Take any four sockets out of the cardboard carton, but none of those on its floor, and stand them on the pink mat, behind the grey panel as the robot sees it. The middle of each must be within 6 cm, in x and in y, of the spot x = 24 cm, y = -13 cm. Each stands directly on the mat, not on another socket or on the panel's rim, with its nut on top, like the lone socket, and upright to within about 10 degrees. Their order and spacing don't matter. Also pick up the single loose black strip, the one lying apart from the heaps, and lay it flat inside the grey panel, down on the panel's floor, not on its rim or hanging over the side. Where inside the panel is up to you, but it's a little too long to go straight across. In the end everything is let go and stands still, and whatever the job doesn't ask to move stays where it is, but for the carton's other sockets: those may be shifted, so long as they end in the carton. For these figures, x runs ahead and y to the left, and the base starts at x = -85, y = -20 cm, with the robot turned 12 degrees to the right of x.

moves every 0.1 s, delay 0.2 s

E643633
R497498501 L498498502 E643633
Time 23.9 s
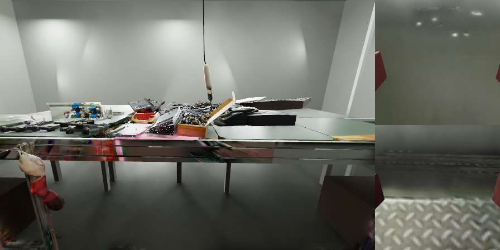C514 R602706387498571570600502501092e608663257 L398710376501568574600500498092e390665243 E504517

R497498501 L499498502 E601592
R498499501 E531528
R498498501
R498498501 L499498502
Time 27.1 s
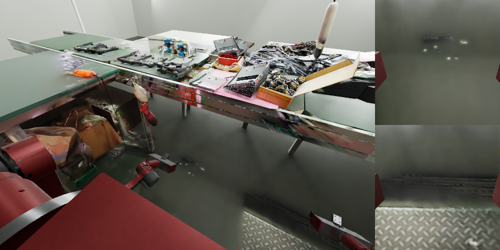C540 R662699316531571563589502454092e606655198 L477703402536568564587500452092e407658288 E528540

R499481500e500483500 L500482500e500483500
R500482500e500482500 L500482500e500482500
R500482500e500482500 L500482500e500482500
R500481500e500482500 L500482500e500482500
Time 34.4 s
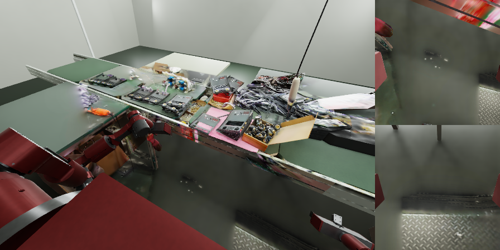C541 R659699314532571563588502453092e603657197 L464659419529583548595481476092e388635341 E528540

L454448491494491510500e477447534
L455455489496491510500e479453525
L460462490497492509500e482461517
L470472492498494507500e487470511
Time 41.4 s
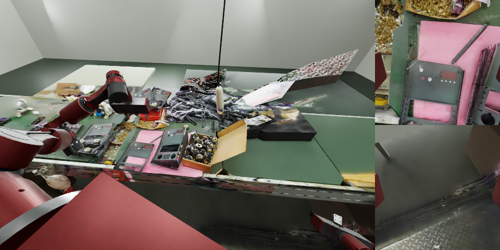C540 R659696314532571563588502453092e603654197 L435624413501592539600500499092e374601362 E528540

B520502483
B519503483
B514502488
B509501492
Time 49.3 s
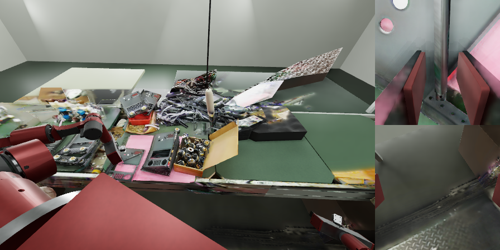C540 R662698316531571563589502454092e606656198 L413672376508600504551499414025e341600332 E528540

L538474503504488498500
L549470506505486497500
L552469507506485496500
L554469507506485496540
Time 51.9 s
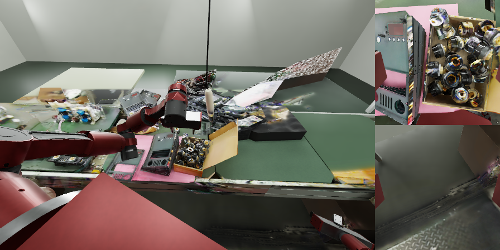C540 R662698315531571563589502454092e606656198 L499624385503591541600500492091e441610365 E528540

L535504505500490501500e538495487
L529503504500492500500e531497487
L516501502500495500500
L505499500
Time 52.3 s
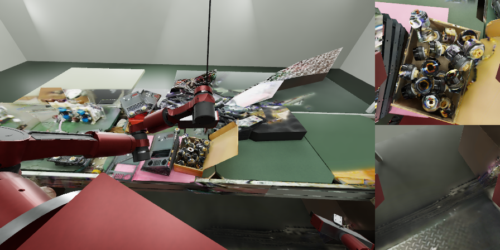C540 R662698315531571563589502454092e606656198 L513626387496591541600501507091e454607361 E529540

hold
hold
hold
L508505499502495500460
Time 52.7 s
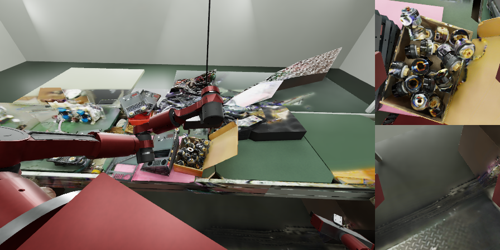C540 R662698315531571563589502454092e606656198 L516626387495591540600501509091e458607359 E529540

L516510497505490500460
L526514494507485500460
L532516492508482500472
L530521495508482500490e537506467
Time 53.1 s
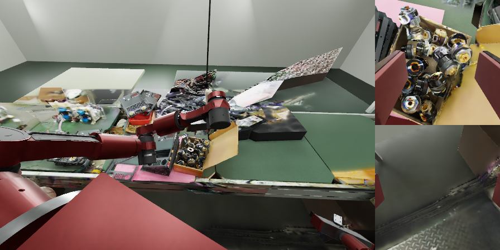C540 R662698315531571563589502454092e606656198 L520629387490589544598500521047e463607356 E529540

L525526500508482500500e534507466
L513522502506486500500
L503515504504491501500
L499508504502495501500
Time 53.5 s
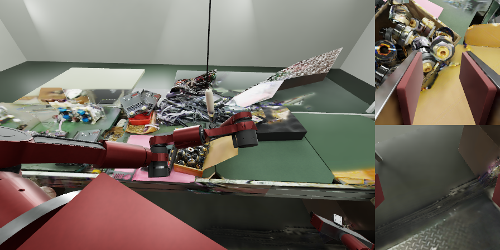C540 R662698315531571563589502454092e606656198 L531638386478583551589496545030e476609345 E529540

Le502503495
Le501503496
hold
hold
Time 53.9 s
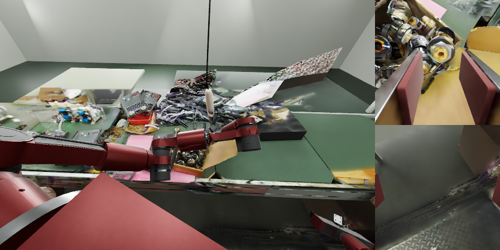C540 R662698315531571563589502454092e606656198 L531641388473582551586496551030e478609343 E529540

hold
L499506503499501499500
L498513505498503499500
L496518508498503499500
L495520510499502499500
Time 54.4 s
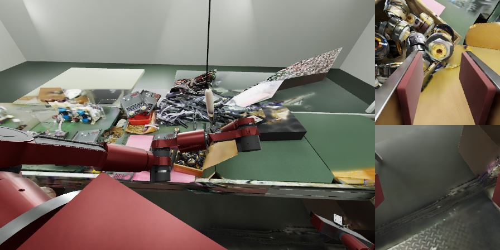C540 R662698315531571563589502454092e606656198 L531642388475582551587495550030e477610342 E529540

L495517509e494512495
L496513507e497510493
L498510505
L498507504
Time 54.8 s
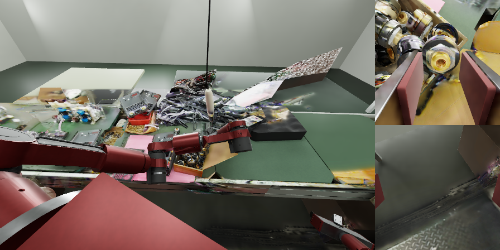C540 R662698315531571563589502454092e606656198 L529650392477583550588495548029e473615343 E529540

L499503502499501500471
L500500500500501500471
L500500500500500500484
L500500500500500500484
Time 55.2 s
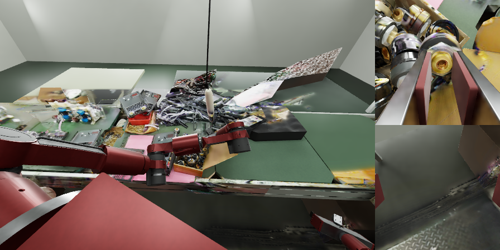C540 R662698315531571563589502454092e606656198 L529652393478584550588495547016e473616342 E529540

L500500500500500500484
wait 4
L500493500
L500486500
L488478501
L476473503
L463471506
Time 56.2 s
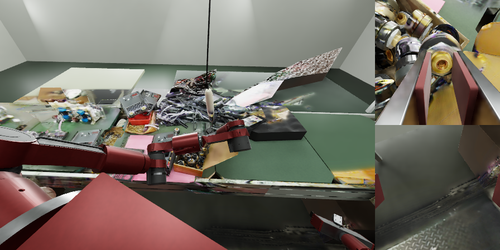C540 R662698315531571563589502454092e606656198 L528649392478584550588496547017e472615343 E529540

L455469507
L451472509
L449476510
L447480511
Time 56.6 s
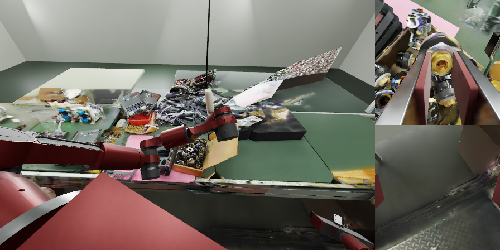C540 R662698315531571563589502454092e606656198 L513636395478584550588495547017e463616349 E529540

L446483512
L446489514497500499490
L445493515494501498490
L445498515490502496490
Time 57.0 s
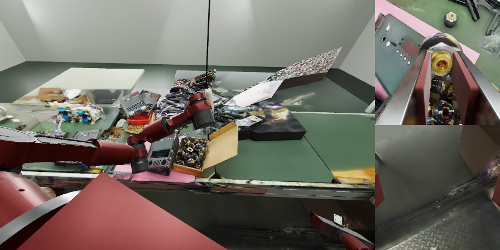C540 R662698315531571563589502454092e606656198 L491628400478584549588495547017e449618356 E528540

L446503515487503495490
L447509517487503495490
L448514518487503494490
L450520517486503494490
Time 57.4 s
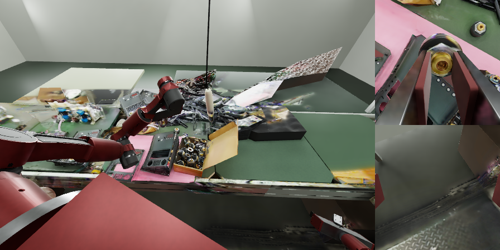C540 R662698315531571563589502454092e606656198 L468628406485592536590498544017e431619361 E528540

L453525517486503494490
L457531518487503495490
L460535517487503495490
L469535514488503495490
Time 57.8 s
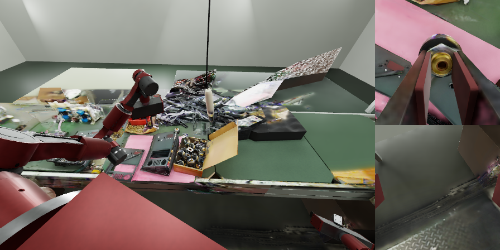C540 R662698315531571563589502454092e606656198 L448637413495598517592498539017e413620361 E528540

L476533512489502495490
L486525507492501497490
L494517502495501498490
L497508501
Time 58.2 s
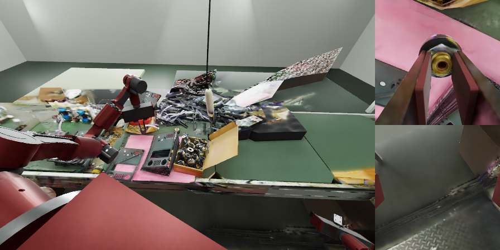C540 R662698315531571563589502454092e606656198 L436652419502600500593498535017e403619360 E528540

L499502500
L500500500
hold
L498506501
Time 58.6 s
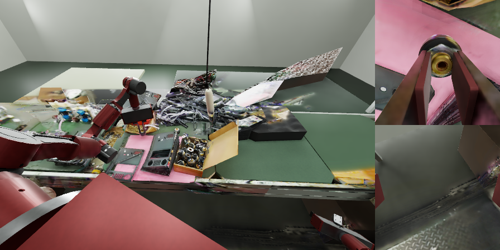C540 R662698315531571563589502454092e606656198 L435655419503600497594498535017e402619360 E528540

L497512502
L497517502
L496521502
L497518501
L498513500
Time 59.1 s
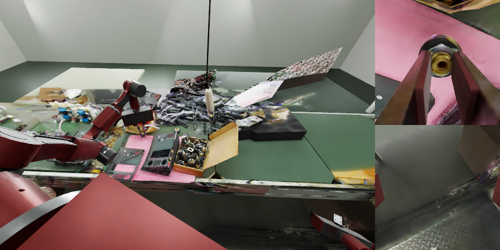C540 R662698315531571563589502454092e606656198 L435660420504600497594497534017e401621359 E528540

L499509500
L500507500
L500503500500499499514
L500501500500499499512
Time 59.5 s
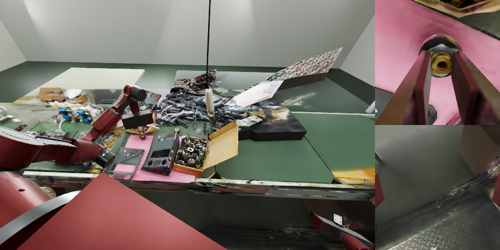C540 R662698315531571563589502454092e606656198 L434666420504600497594498535017e400622357 E528540

L500500500500500500505
hold
hold
hold
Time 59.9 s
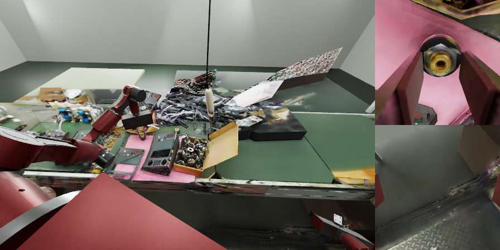C540 R662698315531571563589502454092e606656198 L433666421504600497594497535029e400622357 E528540

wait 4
L500492500
L501483500
L518475503
L534469505
L545467505
L549467504
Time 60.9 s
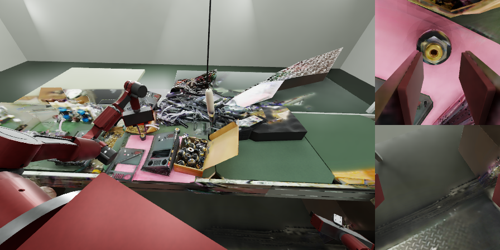C540 R662698315531571563589502454092e606656198 L437659421504600497593498536029e404619360 E528540

L552468502
L554470501
L555473498494496498519
L556476495488491497519
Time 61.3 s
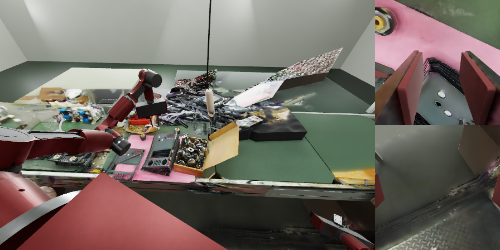C540 R662698315531571563589502454092e606656198 L458646422504600497593497536029e420611367 E529540

L558481491486489496505
L560486487485488495500
L551499483486489496500
L544509481488491496500
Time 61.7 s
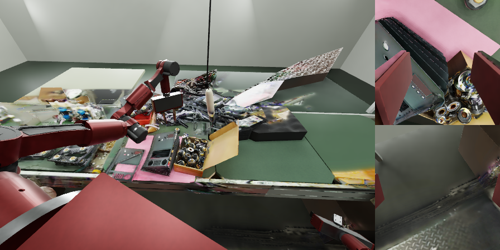C540 R662698315531571563589502454092e606656198 L481638419509598481587501549048e439598370 E529540

L526514485491494497500
L512513490494496498500
L504507496497498499500
L501502499
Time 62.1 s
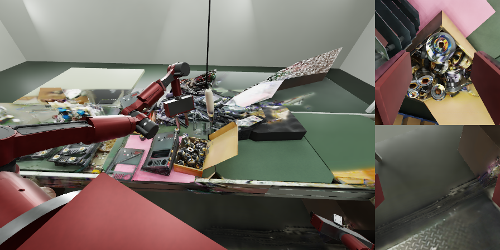C540 R662698315531571563589502454092e606656198 L497642413517593468581505558048e449593369 E529540

hold
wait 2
L502506498502500502500
L503513495504501503500
L503520493504502503500
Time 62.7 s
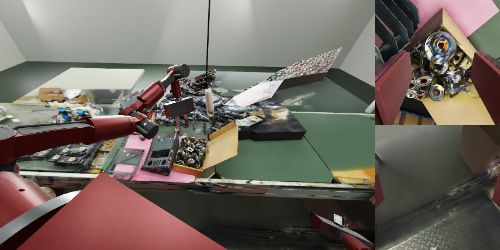C540 R662698315531571563589502454092e606656198 L497643412517593467580506559048e449594369 E529540

L503523492503502503500
L503519493
L503515495
L502511497
